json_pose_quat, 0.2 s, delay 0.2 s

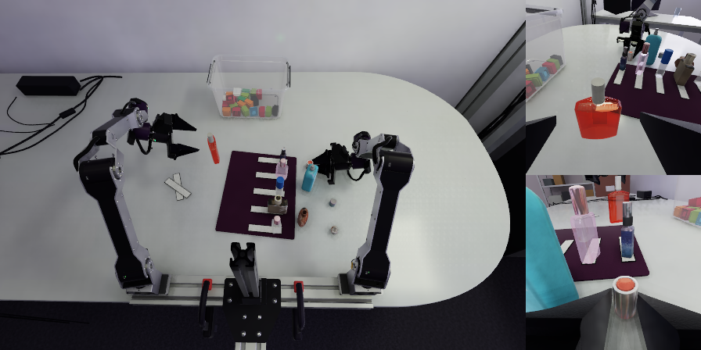R 412 -196 19, 15 90 -41, 98 -18 -2, 22. L 452 207 122, 19 -84 -50, -98 -21 -2, 87. Camera -135 -35 884, 50 1 -86, 0 -100 -1
{"right": {"position": [0.412, -0.196, 0.019], "rotation": [0.354, -0.647, -0.535, -0.412], "gripper": 0.022}, "left": {"position": [0.452, 0.207, 0.122], "rotation": [0.308, 0.673, -0.546, 0.393], "gripper": 0.087}}

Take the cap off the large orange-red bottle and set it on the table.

{"right": {"position": [0.414, -0.198, 0.019], "rotation": [0.352, -0.645, -0.534, -0.418], "gripper": 0.000}, "left": {"rotation": [0.307, 0.673, -0.546, 0.393], "gripper": 0.088}}
